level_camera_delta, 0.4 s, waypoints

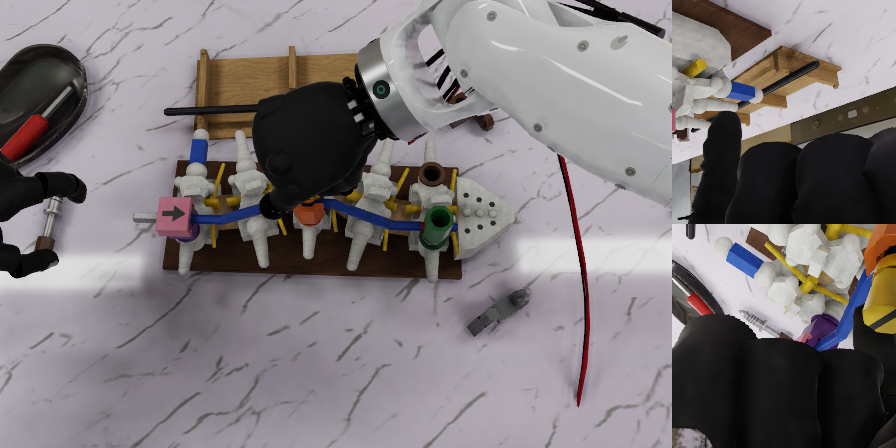R -41 562 246, -2 99 -16, 100 2 -3, 13, tips -10 -132 204, -4 -148 196, -24 -125 103, -9 -127 94, 10 -120 89. L -288 577 222, 52 86 -5, 36 -17 92, 48, tips -18 128 202, -8 182 195, -15 136 94, 0 135 82, 16 127 79. Camera 700, -2 93 36, 100 2 0

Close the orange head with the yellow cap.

R500502499500500500487t500500500 L500500500500500500502t500500500i501499500
